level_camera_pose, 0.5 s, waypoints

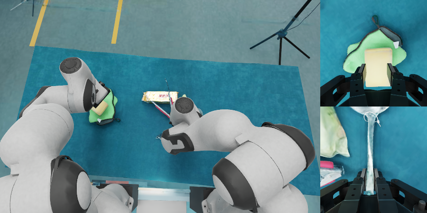R 100 1086 270, 0 100 0, 50 0 -87, 12. L -275 955 361, 0 100 1, -59 1 -81, 36. Camera 1109, 1 94 33, 100 -1 0
R525772317500600500550500413012 L431739340500600501441501419036

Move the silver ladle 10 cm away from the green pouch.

R528756317500600500550500413000 L462744336505599513439513422036
